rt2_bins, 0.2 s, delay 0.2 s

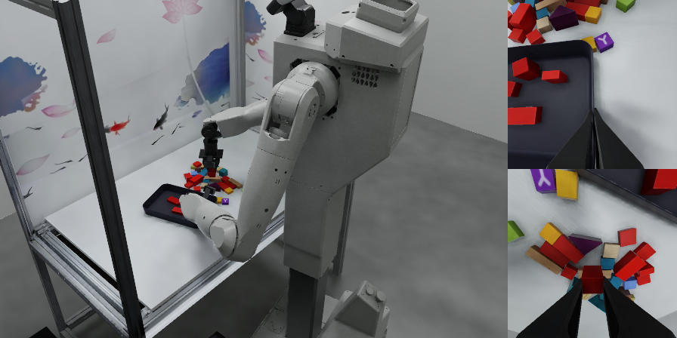R 568 -156 80, 0 0 -100, 87 50 0, 28. L 444 66 31, 17 -61 -78, -99 -12 -12, 3. Base. Camera -519 1278 1311, 43 -71 -56, -86 -52 0

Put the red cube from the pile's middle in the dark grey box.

0 128 128 127 127 128 124 204 128 128 128 128 128 128 255 128 128 128
